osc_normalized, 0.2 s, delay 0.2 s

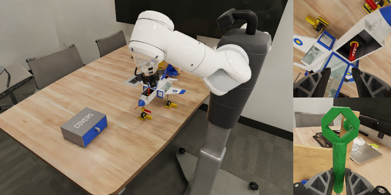R 399 -513 203, 78 -56 -29, -56 -83 9, 14. L 383 12 218, 23 -53 -81, 75 63 -21, 32. Camera -65 823 744, 42 -71 -56, -86 -51 0

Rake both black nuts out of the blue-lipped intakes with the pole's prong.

[-0.001, 0.173, 0.066, -0.211, -0.047, 0.067, 1.00, -0.012, -0.041, 0.094, -0.081, 0.142, 0.148, 0.21]
